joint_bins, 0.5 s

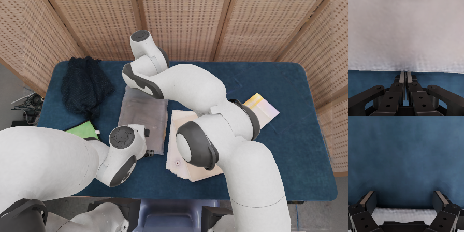R joints 22 63 17 -63 -17 123 -9, 648 155 10, -1 0 -100, 6 -100 -1, 74. L joints -13 2 -7 -174 4 176 -71, 274 145 24, 0 0 -100, 3 -100 0, 2. Camera 154 -17 858, 36 4 -93, 9 -100 -1

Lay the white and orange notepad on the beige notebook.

128 128 129 149 130 108 123 223 130 102 116 137 81 67 167 0
